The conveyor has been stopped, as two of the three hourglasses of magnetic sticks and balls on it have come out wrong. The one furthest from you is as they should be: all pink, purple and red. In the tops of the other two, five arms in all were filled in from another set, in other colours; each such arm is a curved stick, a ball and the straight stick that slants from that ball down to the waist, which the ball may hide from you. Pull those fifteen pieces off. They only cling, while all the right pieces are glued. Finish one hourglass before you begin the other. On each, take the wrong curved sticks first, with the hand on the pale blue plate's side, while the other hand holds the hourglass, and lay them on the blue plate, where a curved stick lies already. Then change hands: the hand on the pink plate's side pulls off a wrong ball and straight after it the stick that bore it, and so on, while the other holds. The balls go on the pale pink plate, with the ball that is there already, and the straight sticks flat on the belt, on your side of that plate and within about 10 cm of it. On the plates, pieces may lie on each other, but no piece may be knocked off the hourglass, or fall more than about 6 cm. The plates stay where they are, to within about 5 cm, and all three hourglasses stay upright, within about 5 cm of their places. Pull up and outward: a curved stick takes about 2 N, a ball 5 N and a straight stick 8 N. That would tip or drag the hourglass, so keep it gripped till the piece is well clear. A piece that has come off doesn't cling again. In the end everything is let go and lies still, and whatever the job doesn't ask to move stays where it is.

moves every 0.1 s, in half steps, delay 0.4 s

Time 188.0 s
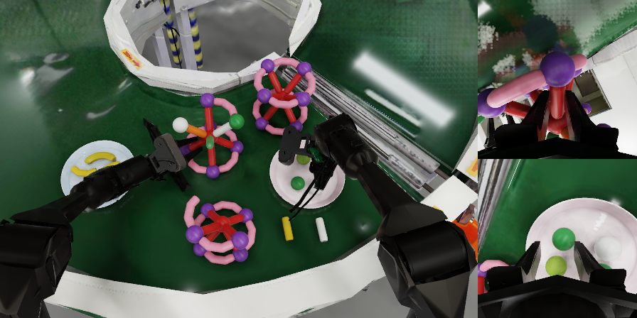C564 R549699354511596525474527407042 L477698365569535563452457576017

R507518477486498496500
R507518477488500496500
R507516481490500497500
R504514488494500497500
R503512490
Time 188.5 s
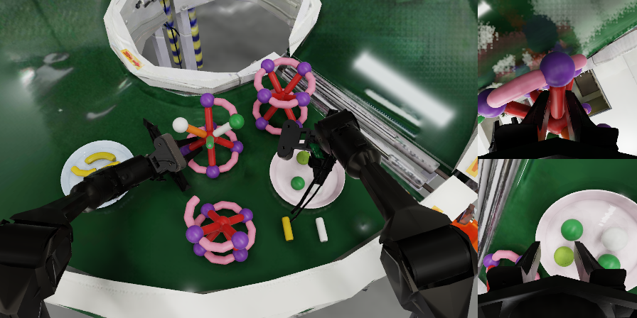C564 R548696355510596528475530408042 L477698365569535563452457576017

R503508494
R503504496
hold
hold
hold
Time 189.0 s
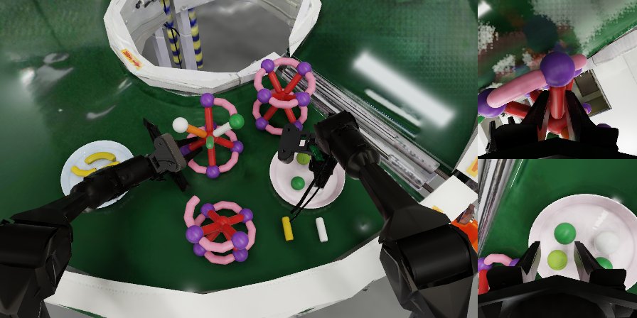C564 R549698353511596524475526407042 L477698365569535563452457576017

R484478496500514514500
R469454490502526531500
R437424486503544557500
R413396489506558577500
R396378494504566593500
R387368497501568601500
R387360503496568604494
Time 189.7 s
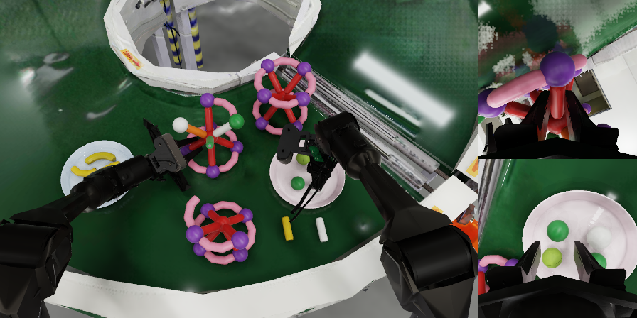C564 R546697351506598521468522408042 L477698365569535563452457576017

R390352508494568606494
R399350513490570608500
R409350516486570609500
R418358522478568606500
R428364525472566605500
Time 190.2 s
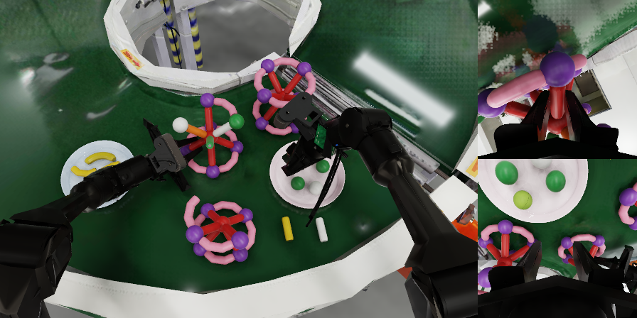C564 R527676347462588527427489432039 L477698365569535563452457576017

R434392528463566600500
R438420528455566595500
R441482533443564583500
R445534535432564574500
R446578527421558562500
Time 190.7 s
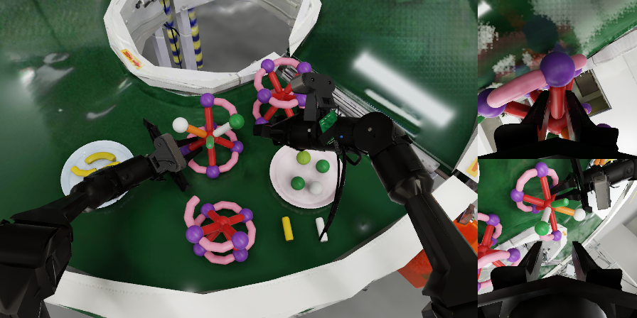C564 R510654348431559542429435473037 L477698365569535563452457576017

R446604515416552556500
R447604503419544548500
R450596495424538544500
R464558501445528535500
R477526507464520526500
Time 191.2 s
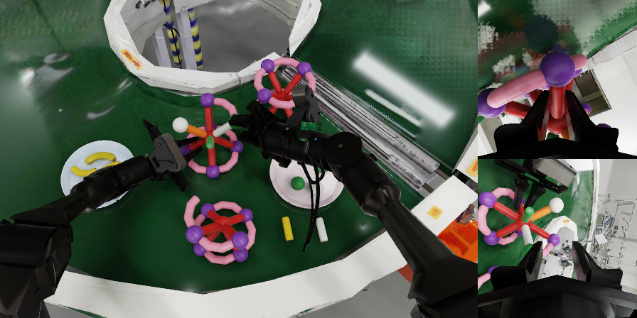C564 R497661350428548550464412532037 L477698365569535563452457576017

R487496510484514518500
R491480509492508513500
R493474509498506512500
R493474509499504510500
R498476512505504505500
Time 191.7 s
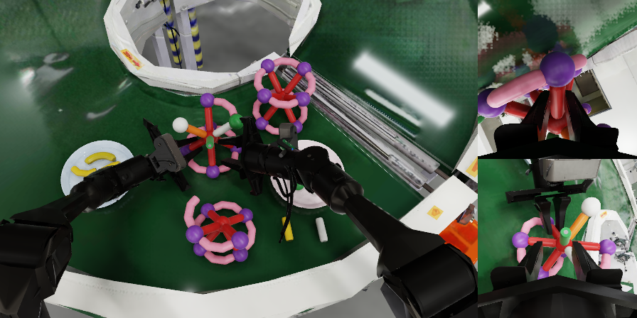C564 R490680348429555544490430571037 L477698365569535563452457576017

R504480517508504499500
R504482515508502499500
R501480510506502501500
R497478508
R497478508
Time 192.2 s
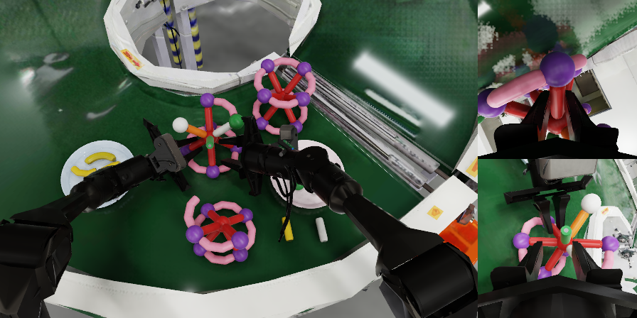C564 R491681348430555545493431572037 L477698365569535563452457576017

R497478508503502504500
R497478508503500504500
R497480506
R497484504
R498490500
